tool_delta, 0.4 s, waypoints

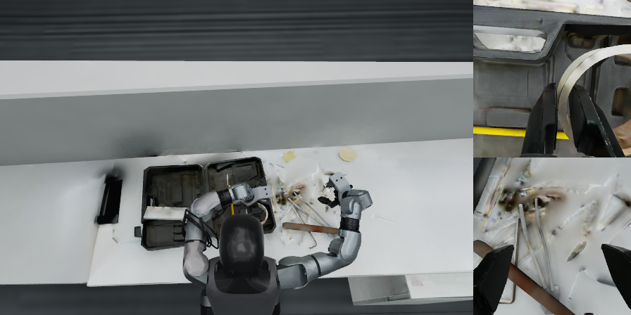R 376 978 418, -29 84 46, 88 4 47, 82. L 97 1068 408, 34 94 4, 19 -3 -98, 11. Camera 1144, 2 86 51, 100 -2 0

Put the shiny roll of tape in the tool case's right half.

R500500500 L518505504499502506489
